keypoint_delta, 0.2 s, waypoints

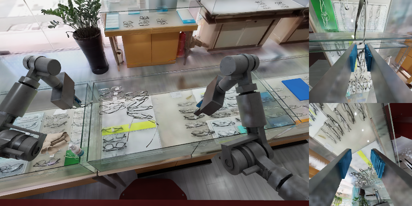R 208 568 379, -24 97 10, -39 0 -92, 37. L -391 619 446, 6 99 15, -18 -14 97, 15. Base. Head 0 55. Camera 704, 1 81 59, 100 -1 0

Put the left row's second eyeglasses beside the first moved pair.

R500500500498500496502500505 L445504504500499500498499512 E500500
